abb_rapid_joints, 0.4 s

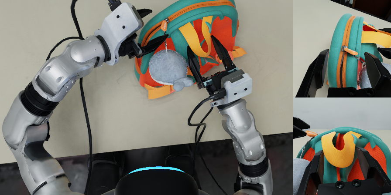R joints -20 -32 -6 -40 43 38 -3, 338 -99 225, 89 43 14, 43 -90 -1, 48. L joints -78 47 -30 1 -73 51 -14, 372 -5 250, 51 -79 -34, -84 -54 1, 55. Camera 115 10 914, 17 0 -99, 1 -100 0
T_ROB_R: MoveAbsJ [-20.1,-32.1,-6.1,-39.8,43.2,38.2,-3.0], vmax, fine, tool0;
T_ROB_R: g_MoveTo 47.8;
T_ROB_L: MoveAbsJ [-78.0,46.6,-30.4,1.3,-73.4,50.8,-13.7], vmax, fine, tool0;
T_ROB_L: g_MoveTo 55.4;

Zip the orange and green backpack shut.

T_ROB_R: g_MoveTo 6.0;
T_ROB_L: MoveAbsJ [-80.7,43.8,-33.2,5.9,-70.2,50.5,-16.1], vmax, fine, tool0;
T_ROB_L: g_MoveTo 56.0;
